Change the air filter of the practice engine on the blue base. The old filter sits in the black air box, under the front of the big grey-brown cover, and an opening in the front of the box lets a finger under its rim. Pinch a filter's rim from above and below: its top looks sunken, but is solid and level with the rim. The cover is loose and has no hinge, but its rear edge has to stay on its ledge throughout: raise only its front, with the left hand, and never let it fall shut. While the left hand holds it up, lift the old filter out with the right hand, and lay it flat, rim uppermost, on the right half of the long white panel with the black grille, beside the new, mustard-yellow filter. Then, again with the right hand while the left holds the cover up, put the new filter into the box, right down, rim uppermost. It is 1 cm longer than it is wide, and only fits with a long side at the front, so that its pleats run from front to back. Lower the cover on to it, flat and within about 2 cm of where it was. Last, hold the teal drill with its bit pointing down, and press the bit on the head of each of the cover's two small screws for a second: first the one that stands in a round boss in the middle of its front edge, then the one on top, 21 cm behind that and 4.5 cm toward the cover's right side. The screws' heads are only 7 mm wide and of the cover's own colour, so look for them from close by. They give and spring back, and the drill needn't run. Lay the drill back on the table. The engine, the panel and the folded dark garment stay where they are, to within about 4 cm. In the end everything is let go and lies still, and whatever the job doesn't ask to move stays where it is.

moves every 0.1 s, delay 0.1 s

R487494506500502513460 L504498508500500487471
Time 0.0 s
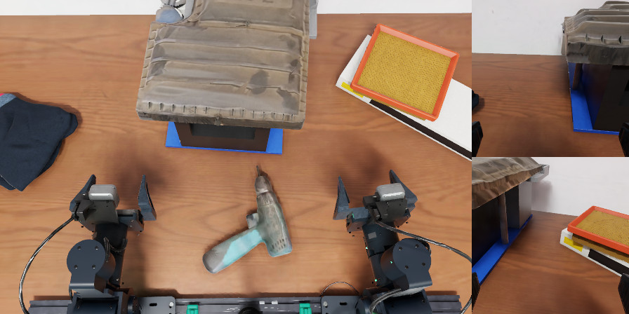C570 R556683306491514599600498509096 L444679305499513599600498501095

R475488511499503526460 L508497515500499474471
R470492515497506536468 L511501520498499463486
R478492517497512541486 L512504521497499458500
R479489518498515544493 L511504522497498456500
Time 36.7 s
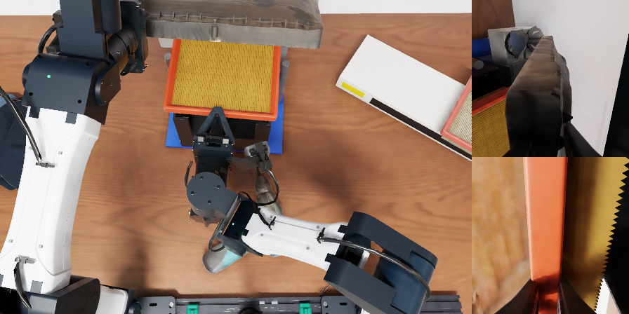C570 R489658333505499600492600502014 L457629355505558582505418558020

R498518517 L500504500
R500515514 L501504499
R500513510 L501504499
R500511507 L500504500
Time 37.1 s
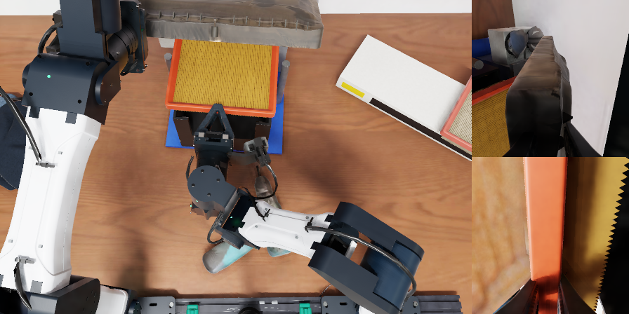C570 R489663336504499600492600501014 L457629355505558582505418558020

R501513506 L500504500
R502515506 L500504500
R503516506 L500504500
R503518505 L501504499
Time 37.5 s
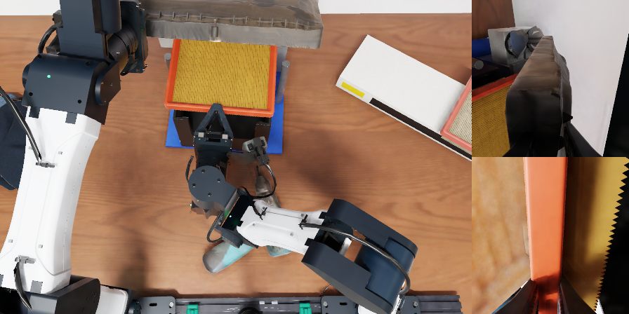C570 R488664337503498600491600502014 L457629355505558582505418558020

R503517504 L501504499
R504515504 L500504500
R504513503 L500504500
R504511503 L500504500
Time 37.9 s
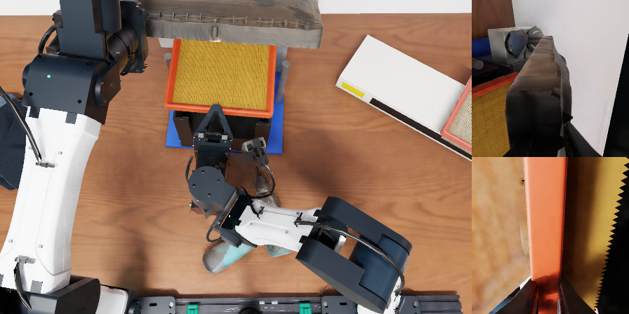C570 R488665337503498600490600502014 L457629355505558582505418558020

R504512503 L501504499
R504511503 L501504499
R504511502 L500504500
R504509501 L500504500
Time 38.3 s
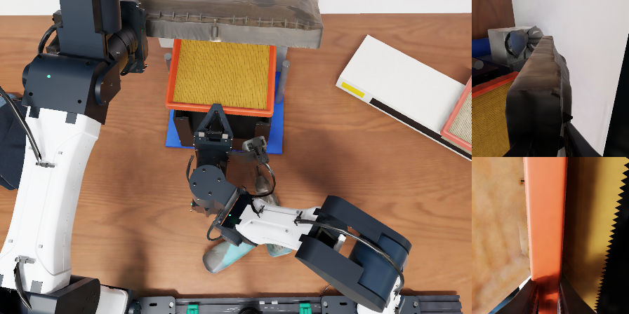C570 R489666338503498600491600502014 L457629355505558582505418558020

R502507500 L500504500
R501504500 L501504500
L501504499
L500504499
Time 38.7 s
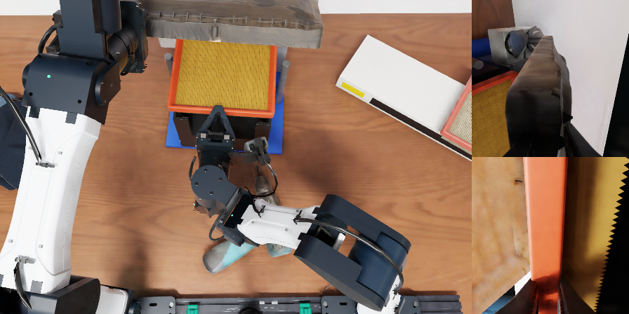C570 R489668338502499600492600501014 L457629355505558582505418557020

L500504500
L500504500
R501503500 L500504499
R502507500 L500504500
R502510500 L501504499
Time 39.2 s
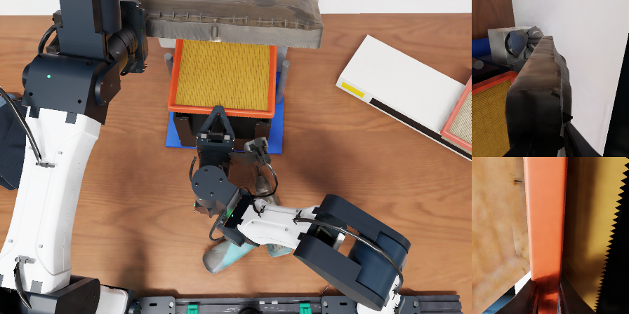C570 R489669338502499600492600501014 L457629355505558582504418557020

R502512500 L501504499
R501512500 L500504500
R500513500 L500504500
R500509500 L500504500
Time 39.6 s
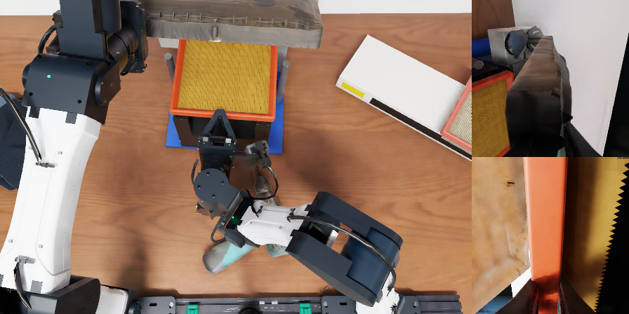C570 R490673338503499600492600501014 L457629355505558582504418557020

R500509500 L501504499
R500507500 L500504499
R499508500 L500504500
R500507500 L500504500
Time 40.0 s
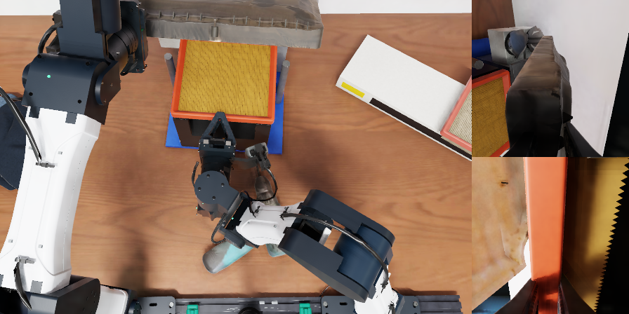C570 R489676338503499600492600501014 L457629355505558582504418557020

R500507500 L501504499
R499507500 L501504499
R499507500 L501504499
R499507500 L500504500
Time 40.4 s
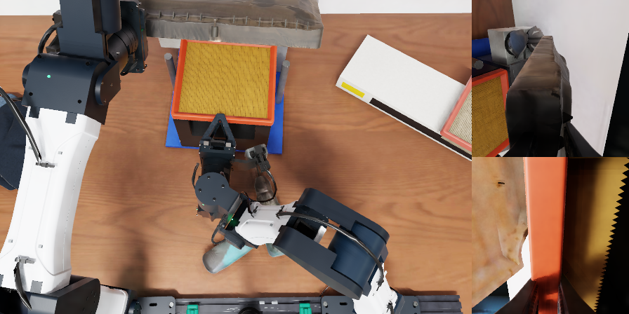C570 R490677338503499600492600502014 L457629355505558582504418557020

R499507500 L500504500
R499506500 L500504500
R499506500 L500504500
R499506500 L500504499
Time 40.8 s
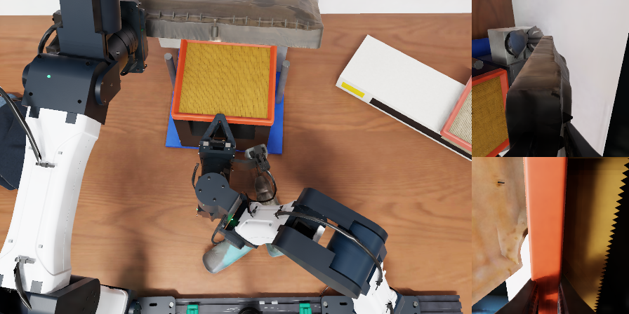C570 R489677338503499600493600502014 L457629355505558582504418557020

R499505500 L500504499
R499504500 L500504499
R499504500 L501504500
R499504500 L501504499
R499504500 L500504499
R499504500 L500504500
R499504500 L500504500
R499504500 L500504499
R499504500 L500504499
R499504500 L500504499
R499504500 L501504499
R499504500499500501529 L501504499
R499504500499500501529 L500504500
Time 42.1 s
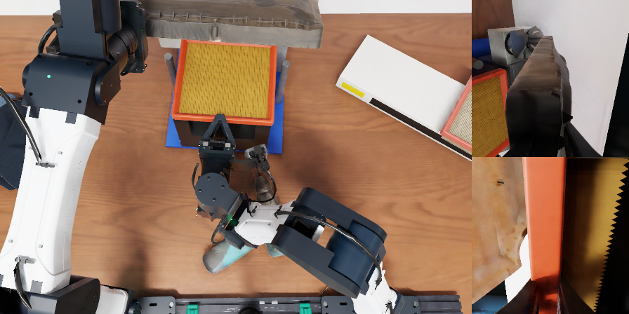C570 R489678338503499600492600501021 L457629355505558582504418557020

R499502500499500500521 L500504500
R500493500 L500504499
R500493500500501497500 L500504499
R500493500501501497500 L500504499
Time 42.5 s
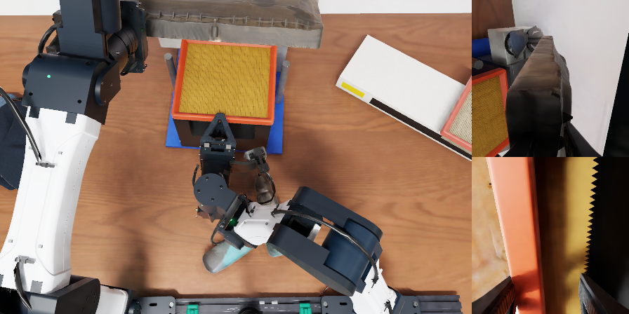C570 R489680338503500600489599500042 L457629355505558582504418557020

R499493485 L501504499
R498494470 L501504499
R499495466 L500504500
R514492468500497499500 L499516492504501500500
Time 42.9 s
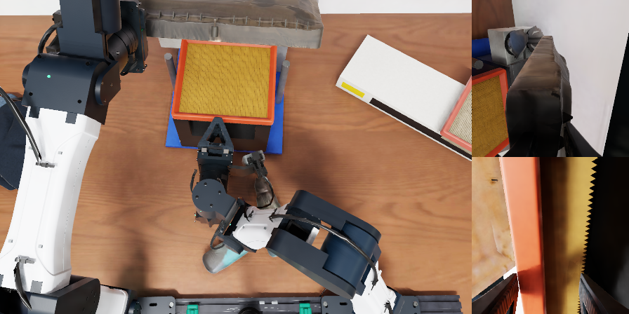C570 R487680332501500600492600500042 L457629355505558582504418557020

R529488474500494499500 L499529485509501500500
R534484477500492501500 L499539479508501500500
R534483483500488502500 L499541478508501501500
R536486488500485502500 L500542478509501501500
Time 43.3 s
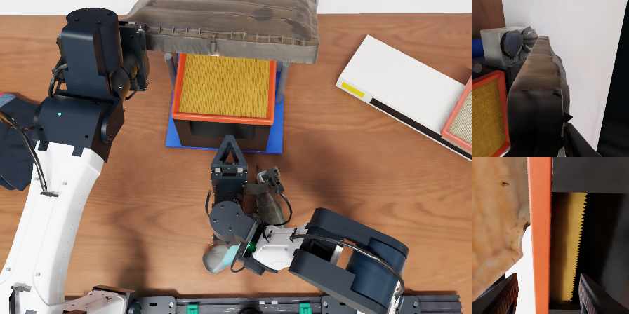C570 R497678324494501600495600498042 L456637351506545589502411545019

R538487491499484502500 L501543478509501501500
R535488491499482502500 L502543479509501501500
R533488489499480502500 L502544480509501502500
R531489489499479502500 L502544481509501502500
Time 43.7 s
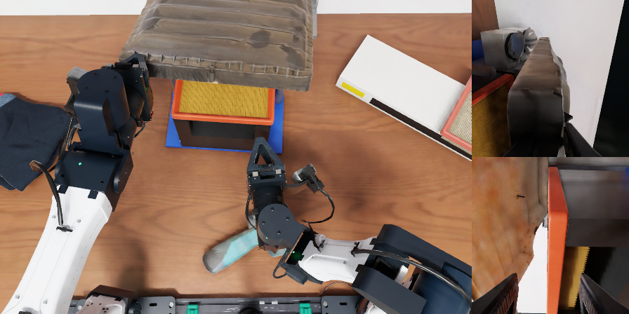C570 R512674322482504598496600495042 L455650346506530595501405530019

R530490488499478501500 L502543484508500502500
R528490487500476502500 L503542485508500502500
R525491486500476502500 L503540487507500502500
R523492486500474501500 L502536489506501503500
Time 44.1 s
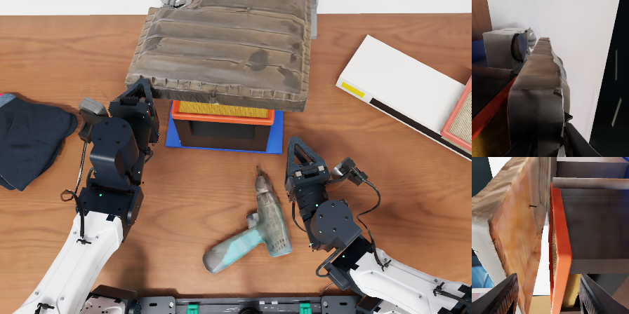C570 R528671320468506595496600492042 L455662342506515599499401516019

R522493487500473500500 L502532490505501503500
R516493486501473500500 L502527491503501503500
R513495485501470499500 L502524493502501503500
R511497486500469498500 L502521493501500504500
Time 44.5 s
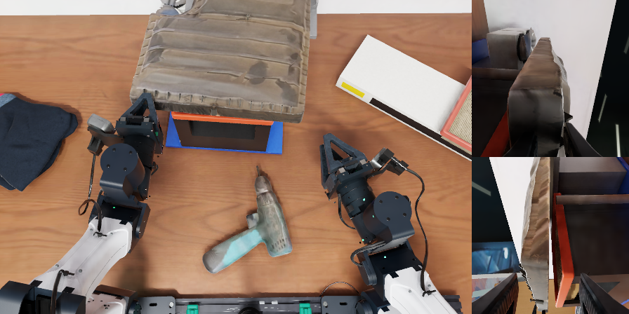C570 R541669320455508589496599489042 L455669341506507600498400507019

R510494487501471498500 L502520494501500504500
R497487488504475499500 L502515494499500504500
R496486489505478499500 L502513494499500504500
R500489492504481499500 L502511495499501504500
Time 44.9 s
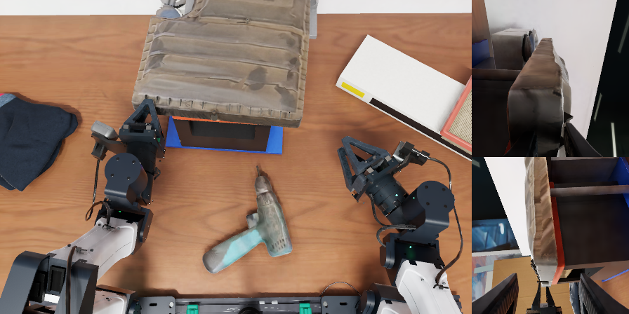C570 R547671318439511578497599485042 L455673341506504600498400504020

R506487496504485498500 L502511495500501504500
R505488496504486498500 L503510495499501504500
R504488496506488498500 L503509495499501504500
R504489496506490498500 L503508495499501504500
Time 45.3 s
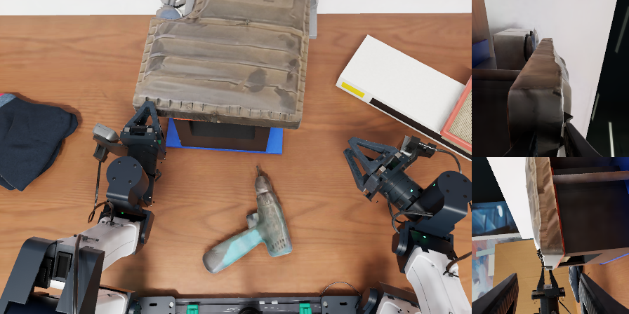C570 R550669318431511571498599483042 L455675341506503600498400503020

R504491497505491498500 L503508495499501504500
R505490498505492497500 L503508495499501504500
R506490499505493497500 L503508495499501505500
R504490499506494497500 L503507495499501505500
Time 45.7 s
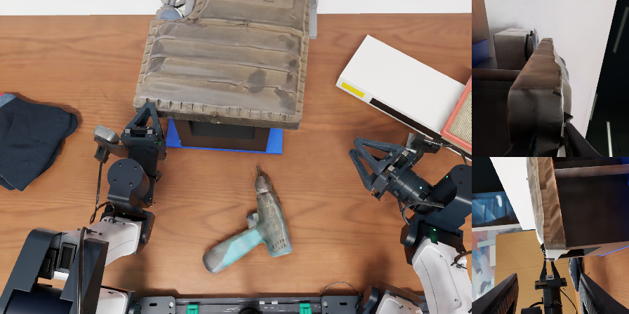C570 R553669317427511567498598482042 L455676341506501600497400501020

R501490499506496497500 L503506495498501505500
R500492499505497498500 L503506495498501505500
R500493500504498498500 L503505495498501505500
R501493501504498498500 L503505495498501505500
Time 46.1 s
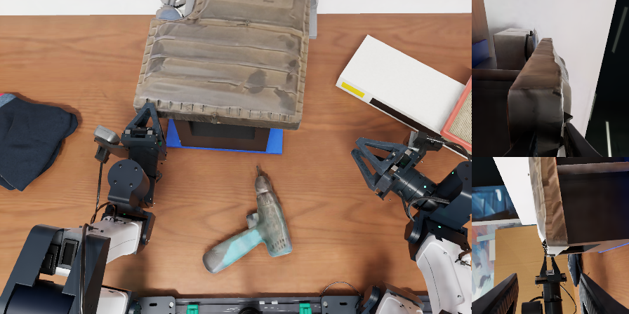C570 R553669317425510565499599484042 L455676341506501600497400501020

R501493501504499498500 L502505495498501505500
R501494501504499498500 L502505495498501504500
R500497500 L502505496498501504500
R500497500 L502505497498500503500
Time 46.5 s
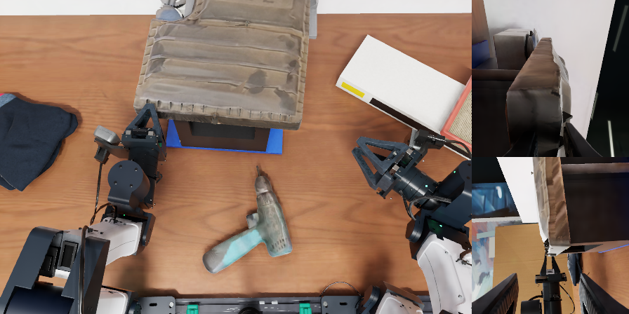C570 R553667317424510565501599487042 L455676340506501600500400501019

L502505497
L501505498
L501504499
L500504500
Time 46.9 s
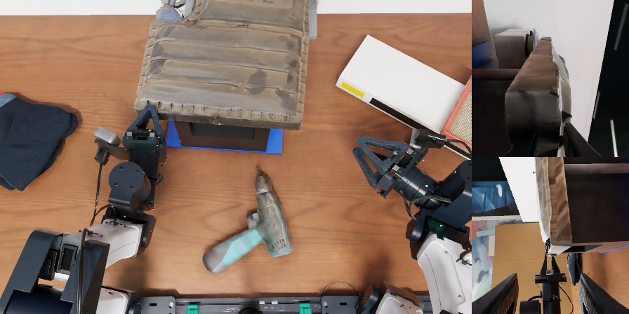C570 R553667317424509565502599488042 L455676339506501600501400501019

L500504500
L500503500
L500503500
L500503500
L500503500
L500503500
L500502500
L500502500
L500502500
L500502500
L500502500
L500502500499501500540
L500502500499501500540
L500495502502500498540
L498485504505499497520
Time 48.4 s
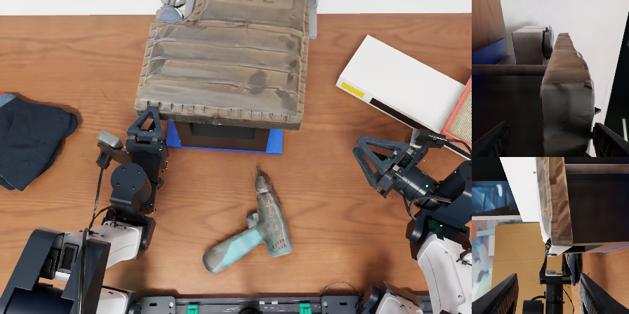C570 R553667317424509565502599488042 L456682338508508599504400508069

L497484504506498497510
L496483504506497497500
L495486504505497497500
L496489504503497497500
